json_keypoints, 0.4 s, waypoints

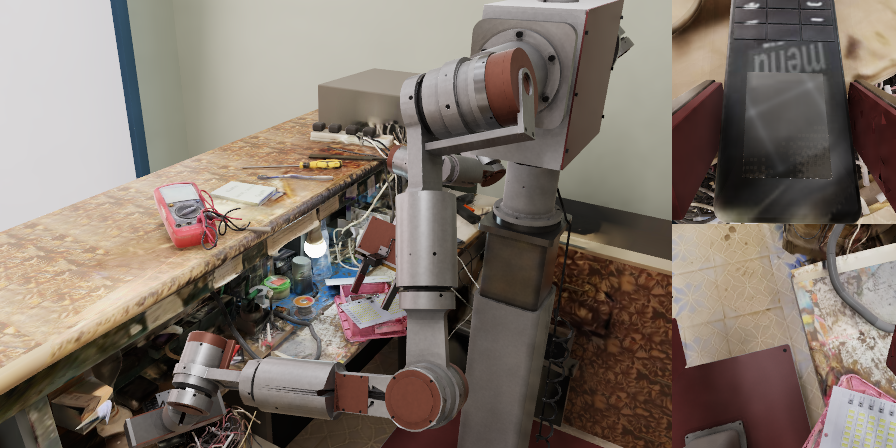R 245 201 158, 13 56 -82, 97 -24 0, 83. L 422 624 32, 62 -30 -72, -45 -89 -1, 48. Camera -296 1150 824, 50 -76 -42, -83 -55 0
{"right": {"points": [228.8, 133.6, 256.5, 194.7, 212.9, 158.5, 295.1, 188.2, 158.1]}, "left": {"points": [347.9, 660.4, 119.2, 406.8, 593.5, 32.0, 437.6, 654.3, 32.7]}}

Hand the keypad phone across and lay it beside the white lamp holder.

{"right": {"points": [227.5, 133.4, 253.2, 193.4, 212.4, 154.7, 294.3, 187.0, 154.3]}, "left": {"points": [348.2, 660.5, 114.8, 409.5, 598.8, 27.5, 434.9, 648.9, 28.0]}}
